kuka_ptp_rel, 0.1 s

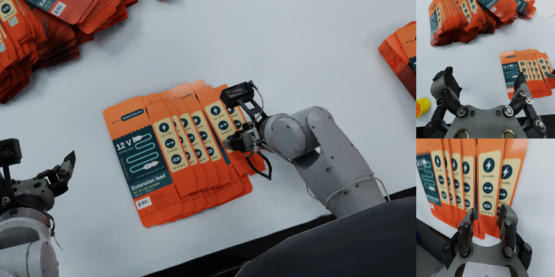R joints -73 -84 73 -84 -62 5 67, 426 -81 28, 30 40 -87, 18 -92 -35, 55. L joints 94 -50 -89 -125 53 18 -51, 446 303 253, 79 -6 -61, -8 -100 0, 120. Camera 196 61 1063, 24 -8 -97, -31 -95 0

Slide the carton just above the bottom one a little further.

R: PTP_REL {A1 -0.02, A2 -0.11, A3 -0.11, A4 0.07, A5 -0.06, A6 0.07, A7 -0.08}
R: GRIP(54.7)
L: GRIP(120.6)
